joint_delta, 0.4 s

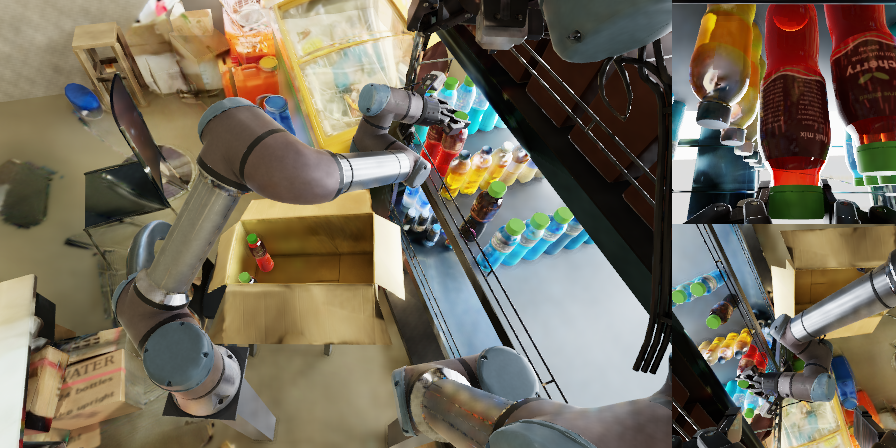R joints 103 -109 68 -77 -98 13, 334 -126 654, 50 -3 -86, 1 100 -2, 87. L joints 46 -45 75 -185 -114 14, 674 -297 258, 32 -87 -38, 94 33 4, 41. Camera -173 18 932, 57 1 -82, 6 -100 3

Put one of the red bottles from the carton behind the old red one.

R500500500500500500501 L490530452540513504460
